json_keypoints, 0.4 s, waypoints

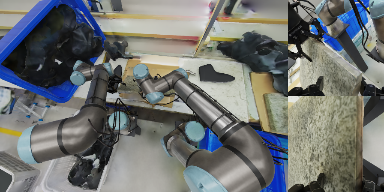R 227 92 174, 6 -1 -100, -100 -3 -6, 64. L 228 260 189, -14 -79 -59, -69 51 -52, 67. Camera -93 -3 981, 33 12 -94, 14 -99 -8
{"right": {"points": [219.3, 92.8, 293.7, 268.8, 93.3, 176.5, 184.7, 90.7, 171.3]}, "left": {"points": [244.7, 355.6, 259.6, 197.8, 282.4, 166.1, 257.5, 238.2, 211.2]}}

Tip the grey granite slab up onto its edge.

{"right": {"points": [258.5, 94.9, 319.2, 274.6, 95.1, 198.1, 228.7, 93.7, 200.8]}, "left": {"points": [278.2, 356.2, 277.6, 220.4, 282.7, 191.0, 284.7, 238.9, 228.2]}}
